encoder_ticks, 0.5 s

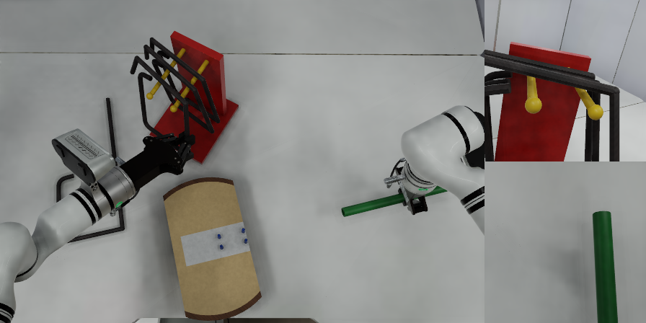R joints 42 97 -108 -61 -144 -89 281, 379 -320 63, 5 -21 -98, -97 -23 0, 18. L joints -12 -114 99 64 73 37 -98, 462 91 146, 67 -66 -34, -63 -75 22, 8. Camera 156 -1 864, 34 -1 -94, 0 -100 1
2525,3154,819,1352,410,1037,5249,18,1909,755,3169,2775,2873,2469,935,8

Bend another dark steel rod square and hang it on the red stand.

2525,3154,819,1352,410,1037,5249,0,1864,742,3165,2699,2796,2470,1017,0
